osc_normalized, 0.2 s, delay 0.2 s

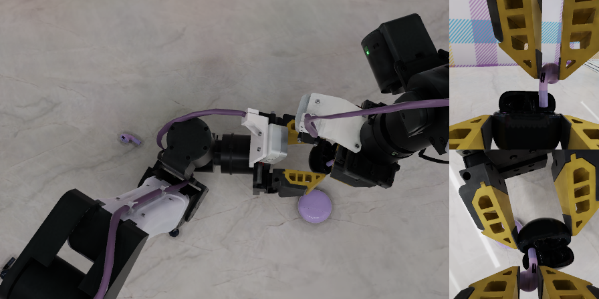R 341 -173 127, 1 29 -96, 91 -39 -11, 15. L 361 -151 85, -17 -98 6, -99 17 3, 49. Camera 180 -3 780, 28 -3 -96, -10 -100 0

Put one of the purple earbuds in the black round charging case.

[0.000, 0.000, 0.001, 0.000, 0.000, 0.000, 1.00, 0.000, 0.000, 0.000, 0.000, 0.000, 0.000, 0.87]
